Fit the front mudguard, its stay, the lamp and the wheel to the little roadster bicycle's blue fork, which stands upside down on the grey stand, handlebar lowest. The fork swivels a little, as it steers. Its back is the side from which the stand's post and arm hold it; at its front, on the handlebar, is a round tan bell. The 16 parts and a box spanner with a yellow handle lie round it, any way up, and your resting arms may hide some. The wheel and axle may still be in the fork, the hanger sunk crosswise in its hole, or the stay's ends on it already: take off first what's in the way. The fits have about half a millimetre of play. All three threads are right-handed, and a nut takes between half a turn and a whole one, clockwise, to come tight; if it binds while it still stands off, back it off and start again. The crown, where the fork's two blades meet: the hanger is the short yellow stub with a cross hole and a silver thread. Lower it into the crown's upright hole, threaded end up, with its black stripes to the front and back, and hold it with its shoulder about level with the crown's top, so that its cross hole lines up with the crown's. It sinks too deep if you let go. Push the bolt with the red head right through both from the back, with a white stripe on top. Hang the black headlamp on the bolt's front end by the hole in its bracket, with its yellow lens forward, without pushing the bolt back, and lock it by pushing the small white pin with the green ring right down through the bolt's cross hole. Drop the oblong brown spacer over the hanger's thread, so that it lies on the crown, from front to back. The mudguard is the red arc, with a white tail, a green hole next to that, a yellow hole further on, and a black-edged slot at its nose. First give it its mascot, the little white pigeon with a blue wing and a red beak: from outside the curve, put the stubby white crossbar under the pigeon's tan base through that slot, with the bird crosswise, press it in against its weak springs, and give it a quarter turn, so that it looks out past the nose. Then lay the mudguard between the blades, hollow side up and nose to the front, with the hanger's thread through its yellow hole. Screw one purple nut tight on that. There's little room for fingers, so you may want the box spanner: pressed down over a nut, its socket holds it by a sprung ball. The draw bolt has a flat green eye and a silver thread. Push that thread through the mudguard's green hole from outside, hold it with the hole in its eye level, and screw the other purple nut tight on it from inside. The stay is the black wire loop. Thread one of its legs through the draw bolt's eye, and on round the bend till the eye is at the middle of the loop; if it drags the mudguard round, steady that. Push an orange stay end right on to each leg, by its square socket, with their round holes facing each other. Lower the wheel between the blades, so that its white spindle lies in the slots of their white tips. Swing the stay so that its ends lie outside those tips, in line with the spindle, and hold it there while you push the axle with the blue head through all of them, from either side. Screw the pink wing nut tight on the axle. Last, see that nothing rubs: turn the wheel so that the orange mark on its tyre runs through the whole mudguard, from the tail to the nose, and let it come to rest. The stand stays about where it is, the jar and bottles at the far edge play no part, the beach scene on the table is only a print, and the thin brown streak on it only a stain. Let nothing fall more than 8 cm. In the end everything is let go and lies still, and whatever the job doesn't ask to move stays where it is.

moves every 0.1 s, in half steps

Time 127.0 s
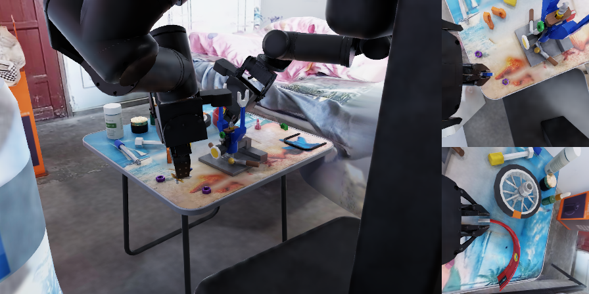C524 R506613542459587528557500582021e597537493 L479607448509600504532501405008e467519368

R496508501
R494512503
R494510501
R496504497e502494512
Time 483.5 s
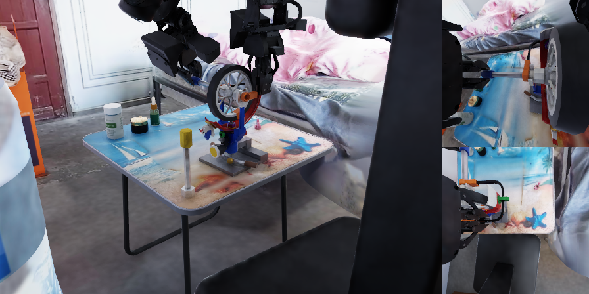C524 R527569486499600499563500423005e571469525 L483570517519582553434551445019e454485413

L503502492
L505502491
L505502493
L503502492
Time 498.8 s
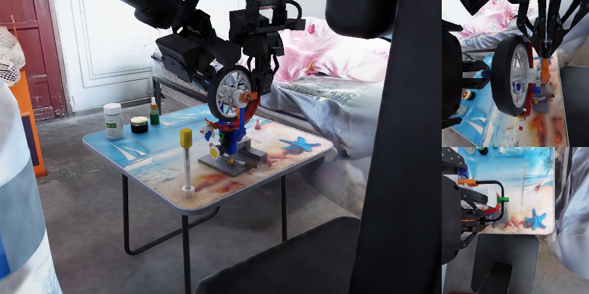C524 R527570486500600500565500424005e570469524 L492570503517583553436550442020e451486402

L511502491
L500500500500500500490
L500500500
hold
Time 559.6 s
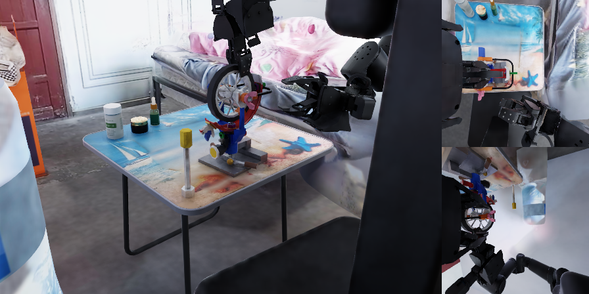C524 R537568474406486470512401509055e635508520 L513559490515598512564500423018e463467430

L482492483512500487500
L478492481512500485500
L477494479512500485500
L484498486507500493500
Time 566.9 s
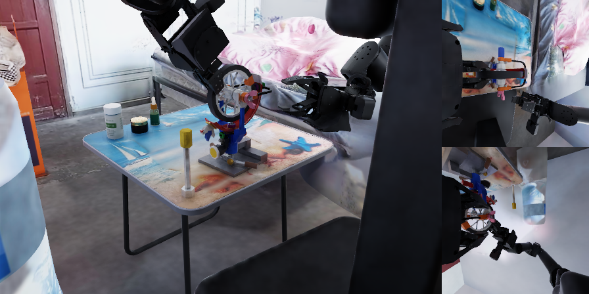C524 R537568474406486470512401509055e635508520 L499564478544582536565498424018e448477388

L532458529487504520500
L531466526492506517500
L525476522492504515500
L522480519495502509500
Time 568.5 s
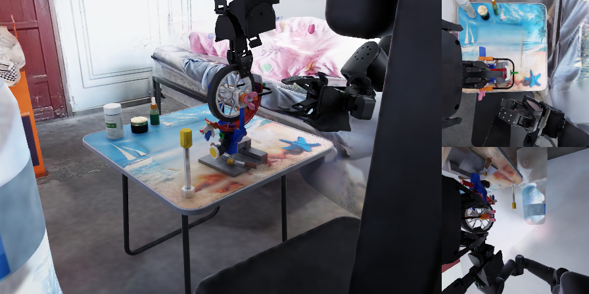C524 R537568474406486470512401509055e635508520 L514560490510599508564500423018e466466435

L505500507500500502518
L502498502500500500518
L502498502500500500514
L500498502502500500505
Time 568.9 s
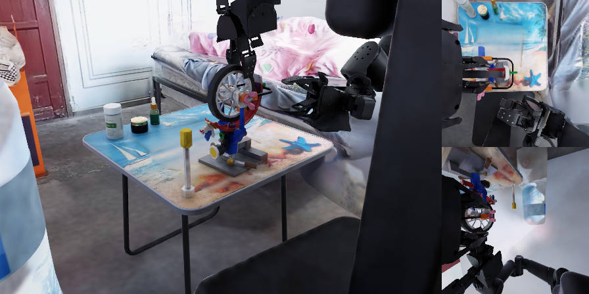C524 R537568474406486470512401509055e635508520 L514560490509599507564500423034e467466436

hold
hold
hold
hold
L504484503
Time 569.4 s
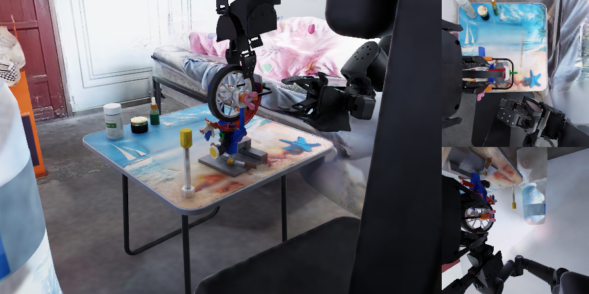C524 R537568474406486470512401509055e635508520 L514560490510599508564500423035e467466435

L503470504
L499460506
L498458502
L498474500
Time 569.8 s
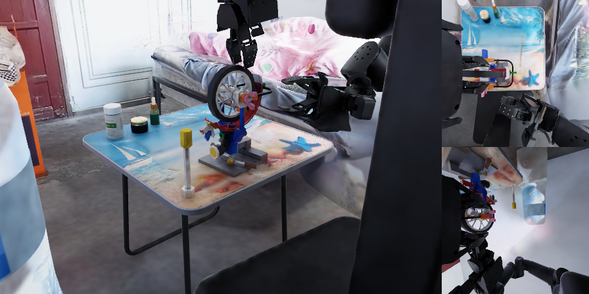C524 R537568474406486470512401509055e635508520 L515553490510599508564500423035e467462435

L498490502
hold
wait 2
L491504495505500495500
L485510490510500487500
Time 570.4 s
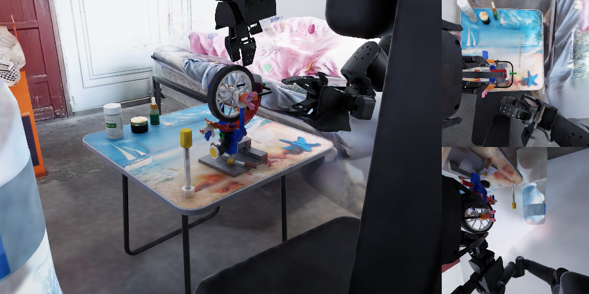C524 R537568474406486470512401509055e635508520 L514552490511599510564500423035e465462433

L482518481510500485500
L487520480510502485500
L487520480512500483500
L488518482510500485500
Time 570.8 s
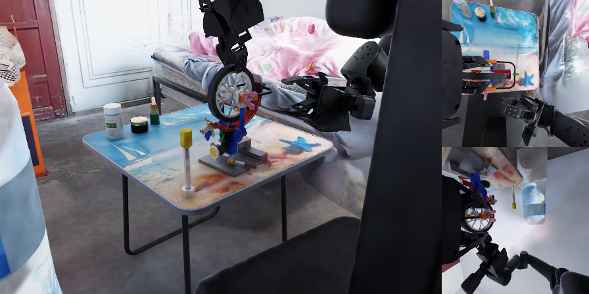C524 R537568474406486470512401509055e635508520 L510555488522596519564501423035e457466421

L489518480510500485500
L488516482512502485500
L485520478510500485500
L489518480508500485500
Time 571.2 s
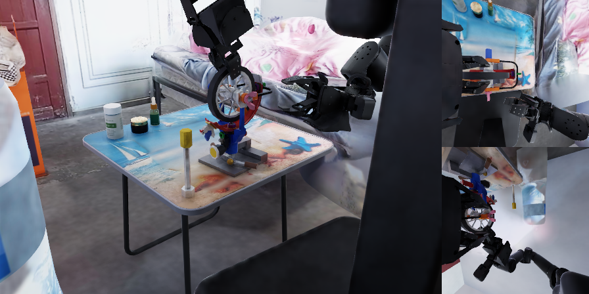C524 R537568474406486470512401509055e635508520 L506559485532591527564500423035e451471407

L486518482510500485500
L486518484512500485500
L485522480510500485500
L488518482508500485500
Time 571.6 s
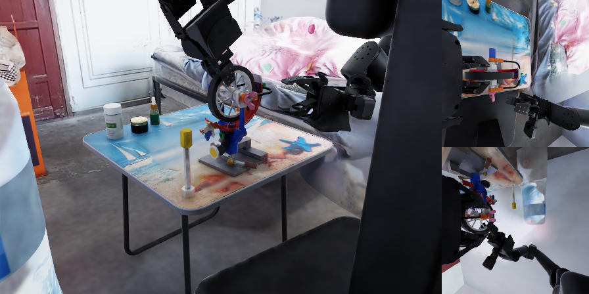C524 R537568474406486470512401509055e635508520 L503562482542584534564500423036e449476395

L486518482510500485500
L482518483512500485500
L480522481510498485500
L484520484510498487500
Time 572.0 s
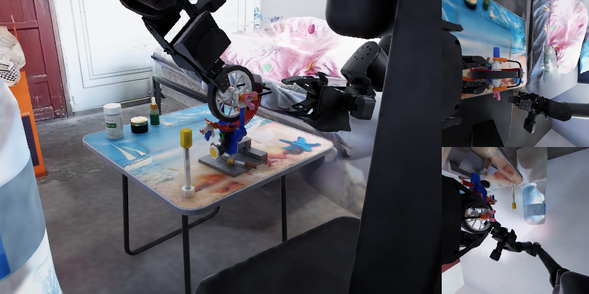C524 R537568474406486470512401509055e635508520 L501564479550576541563500423036e448480385

L482520485510498485500
L482520483510500483500
L478522483510498485500
L480520483510498487500
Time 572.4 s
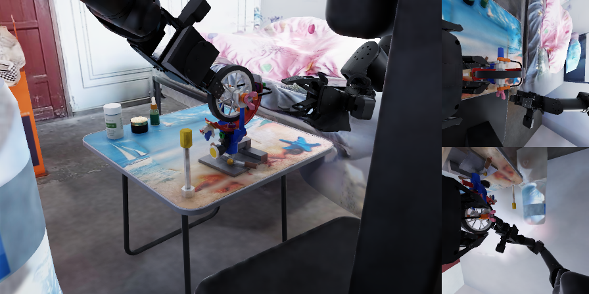C524 R537568474406486470512401509055e635508520 L498567477557567547563500423036e449484379

L484520486508498489500
L485522490508498489500
L487520490508500489500
L487520490507500491500
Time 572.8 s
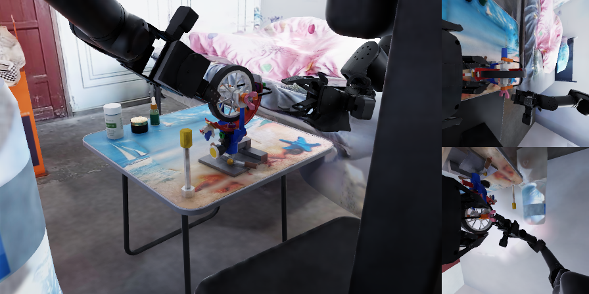C524 R537568474406486470512401509055e635508520 L495570475563558551563500423036e450488376

L487518492505498491500
L491514493503498492500
L498512498
L506510503
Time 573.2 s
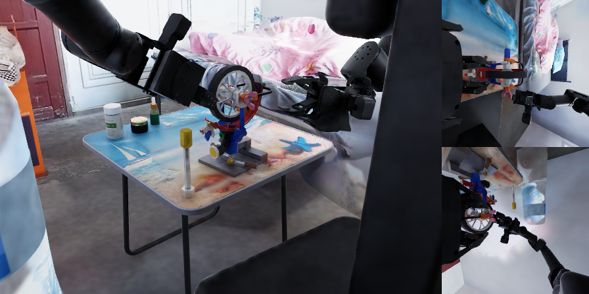C524 R537568474406486470512401509055e635508520 L494572474565554553564499423036e451490376

L507508505
L505508505
L503508504
L503506504
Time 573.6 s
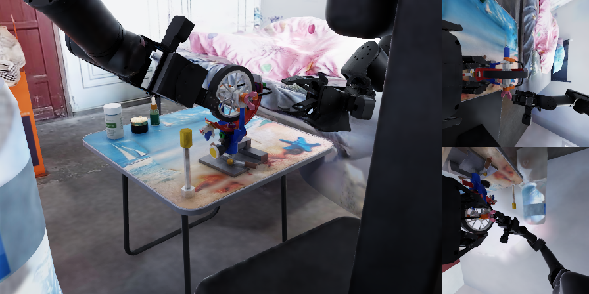C524 R537568474406486470512401509055e635508520 L496573475565554553564499423036e451491377

L503506504
L505506505
L505506505
L503506504
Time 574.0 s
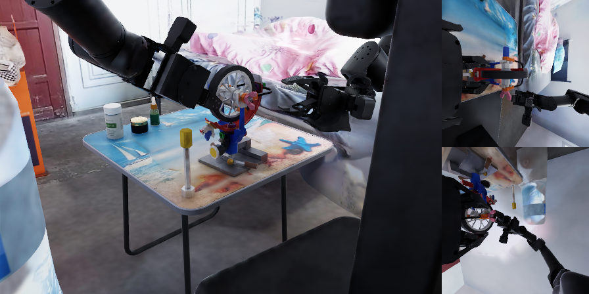C524 R537568474406486470512401509055e635508520 L497574476565554553564499423036e451491378

L503506504
L503506504
L503506504
L503508504
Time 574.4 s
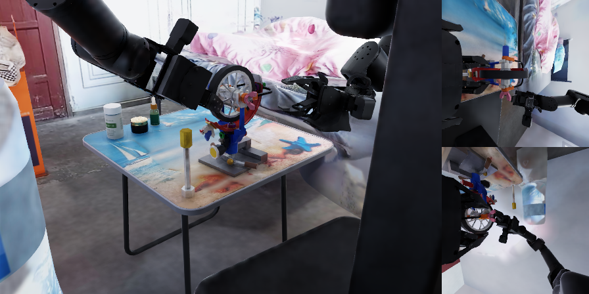C524 R537568474406486470512401509055e635508520 L498575476565554553564499423036e451492379

L501506504
L502504502
hold
hold
hold
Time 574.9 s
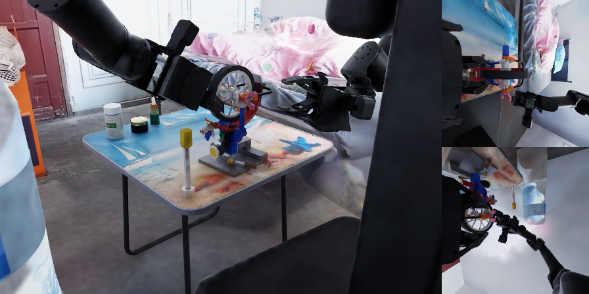C524 R537568474406486470512401509055e635508520 L498575477565554553564499423036e451492380

L500500502502500500478
L498500502502500500478
L498500500500500500484
L498500500500500500495
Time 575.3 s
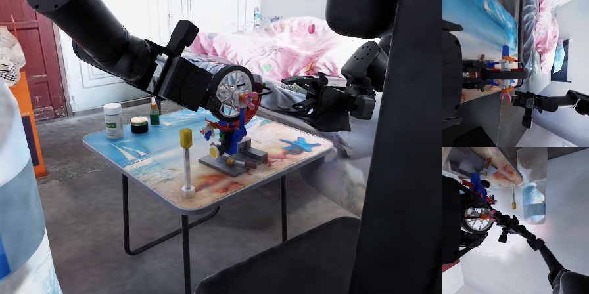C524 R537568474406486470512401509055e635508520 L498575477565554553564500423018e451492379

hold
hold
hold
L500500500500500500506
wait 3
L498490500495500505500
L496480497490500511500
L498462500485500520500
L502448502480500526500
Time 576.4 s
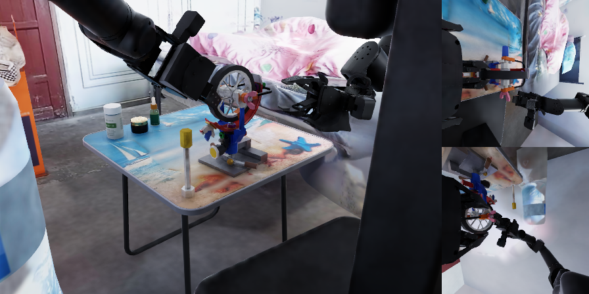C524 R537568474406486470512401509055e635508520 L497572476558566548564499424018e450487380

L511442510480502526500
L518440517482502526500
L529444524482504526500
L534444529482504526500
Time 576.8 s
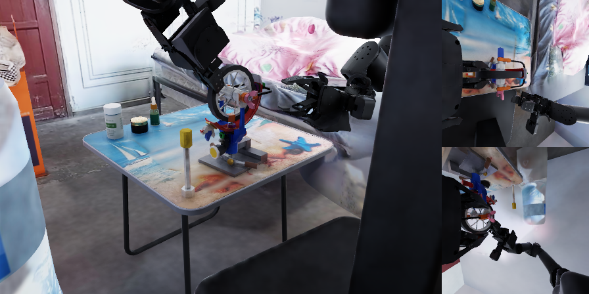C524 R537568474406486470512401509055e635508520 L499564477546581537565498424018e448478386

L533460527487504522500
L529472524490504517500
L525480522490502515500
L522484519492502511500
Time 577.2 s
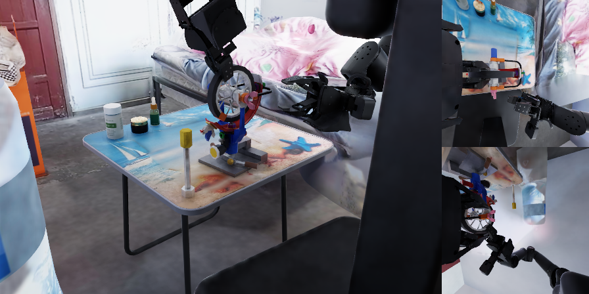C524 R537568474406486470512401509055e635508520 L504558482533590528564500423018e450471403

L522490517492502511500
L520494517490502513500
L522494519490502511500
L518496517492500511500
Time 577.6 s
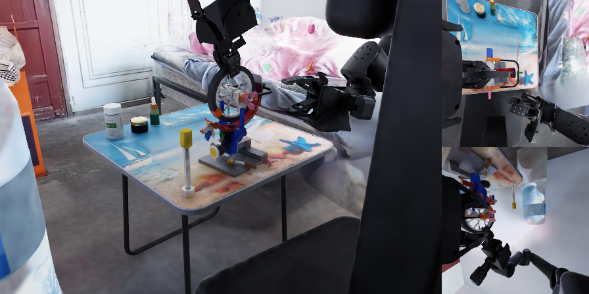C524 R537568474406486470512401509055e635508520 L508558485526594521564500423018e454468414

L514496514495500507500
L513500512495500507500
L513502512493500507500e521484539
L513502512493502507500e523484539
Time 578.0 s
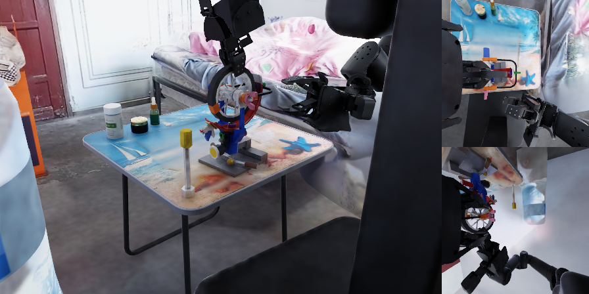C524 R537568474406486470512401509055e635508520 L511558487521596517564500423018e457467422

L509502509495500507500
L507504507497500508500
L507504507495500505500
L507504507496500503500
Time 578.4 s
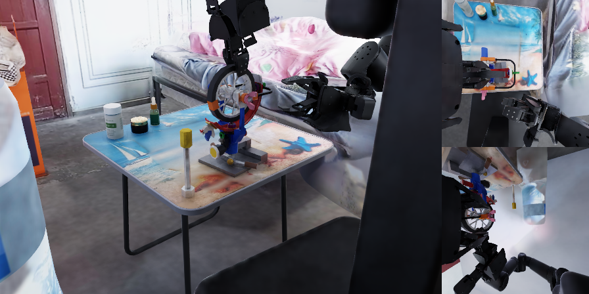C524 R537568474406486470512401509055e635508520 L512558488517598513564500423018e461466428

L507502507497500504500
L505502505497500506500
L503502504
L503502504498500502500
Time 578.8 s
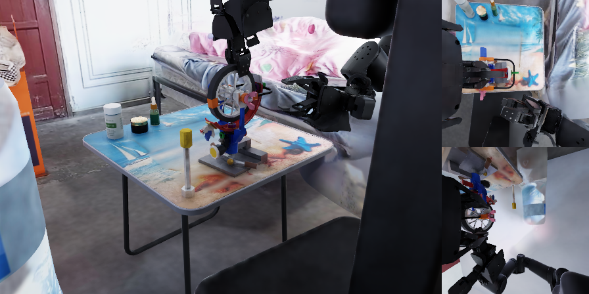C524 R537568474406486470512401509055e635508520 L513559489514598512564500423018e463465431

L505502505497500504500
L505504505
L505504505497500504500
L505506505496500503500
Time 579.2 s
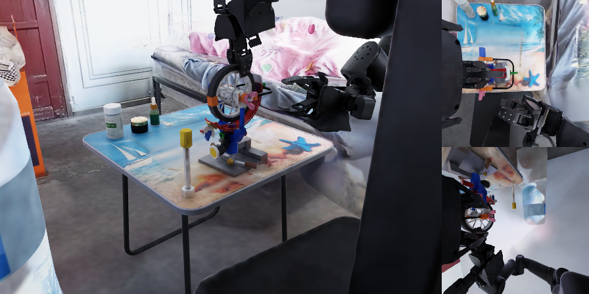C524 R537568474406486470512401509055e635508520 L514559490511599509564500423018e465465434

L505506505496500503500
L505506505497500504500
L505506505497500504500
L504504503
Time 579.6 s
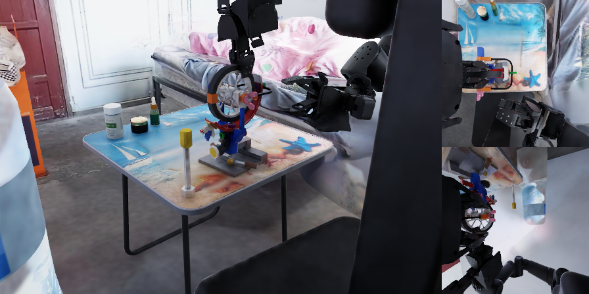C524 R537568474406486470512401509055e635508520 L515560491509599507564500423018e468465437

hold
hold
hold
hold
L502502500500500502526
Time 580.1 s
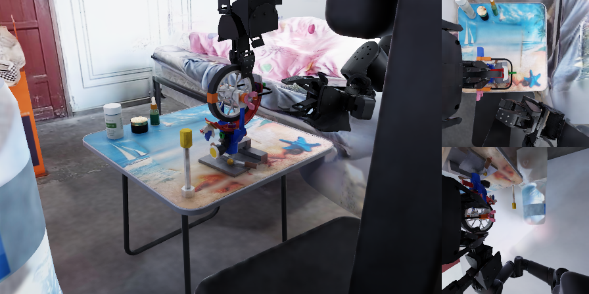C524 R537568474406486470512401509055e635508520 L515560491509599507564500423020e468465437

L500502500500500502526
L500500498498500500520
L498500500498500500506
hold
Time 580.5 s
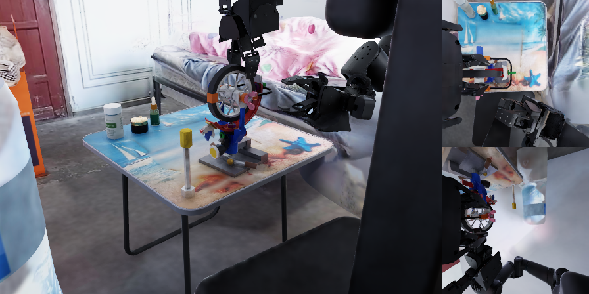C524 R537568474406486470512401509055e635508520 L515560491509599507564499423043e469465437

hold
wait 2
L498488500
L498476500
L496454497
